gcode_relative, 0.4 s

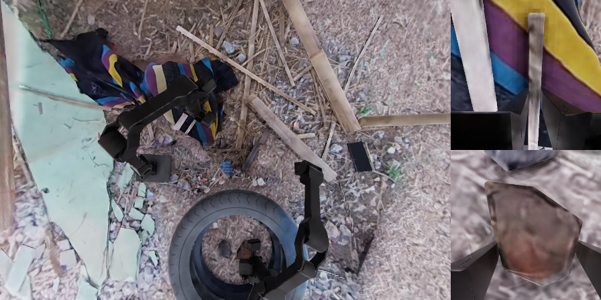R -424 -118 47, 0 23 -97, 100 2 1, 72. L 243 136 151, -8 5 -100, -53 -85 0, 10. Camera 53 4 834, 5 0 -100, 0 -100 0

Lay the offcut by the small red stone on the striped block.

T1 G91 G1 X1.4 Y0.4 Z-10.9 A0.4 B-0.3 C0.1 S86.0
T2 G91 G1 X-0.1 Y-0.2 Z1.3 A0.0 B0.0 C0.0 S26.2
